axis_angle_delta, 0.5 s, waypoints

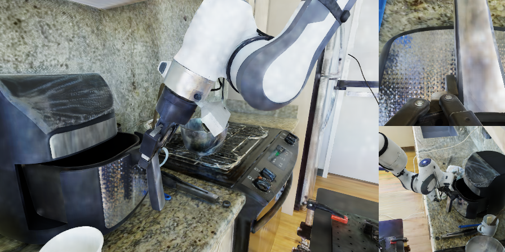R 524 217 176, 45 13 -88, -28 96 -1, 42. Camera 216 536 368, 52 -81 -26, -84 -54 1

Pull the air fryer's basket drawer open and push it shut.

position: -3.9 -0.8 0.1; rotation: 0.29 0.85 0.43 0.3; gripper: 2.5
